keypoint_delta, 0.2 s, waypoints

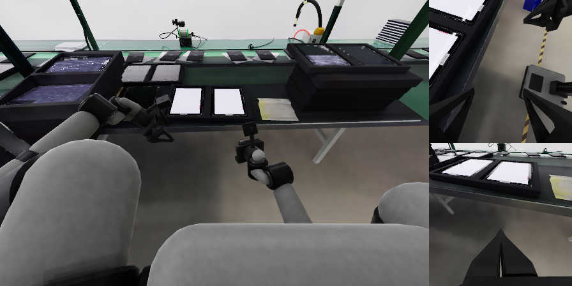R 105 470 448, -27 41 87, 95 0 30, 0. L -170 415 456, 61 76 20, 32 0 -95, 89. Base. Camera 464, 0 72 69, 100 -1 0

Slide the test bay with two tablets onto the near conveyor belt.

R500486500 L500486500500500500500500500 B500500500
